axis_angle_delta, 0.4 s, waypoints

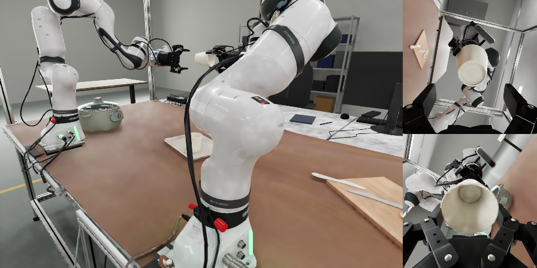R 543 26 432, -24 97 1, 48 13 -87, 78. L 518 151 429, 23 -97 0, 21 5 98, 88. Camera -379 -819 469, 68 66 -33, 70 -72 0

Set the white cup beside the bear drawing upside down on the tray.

right position: 0.2 -0.1 -0.3; rotation: -0.71 0.57 -0.42 0.6; gripper: 3.8
left position: 0.3 -1.0 0.0; rotation: -0.71 -0.16 -0.69 0.2; gripper: 8.8
